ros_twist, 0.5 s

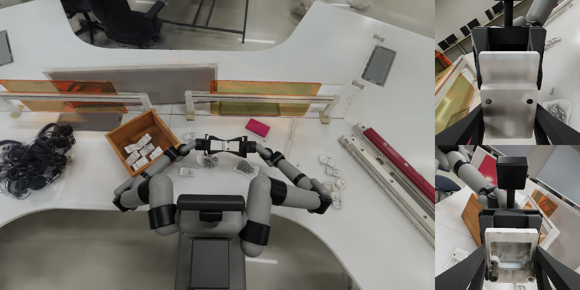R 364 -63 260, -1 100 6, 87 -2 50, 44. L 379 -46 234, 1 -100 -7, -87 3 -50, 44. Camera -163 -9 1229, 48 -1 -88, 2 -100 2

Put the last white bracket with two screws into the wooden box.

right_twist: {linear: {x: 0.003, y: -0.001, z: 0.003}, angular: {x: 0.01, y: 0.00, z: -0.02}}
right_gripper: {position: 0.062}
left_twist: {linear: {x: 0.001, y: 0.000, z: -0.001}, angular: {x: 0.00, y: 0.00, z: 0.00}}
left_gripper: {position: 0.000}
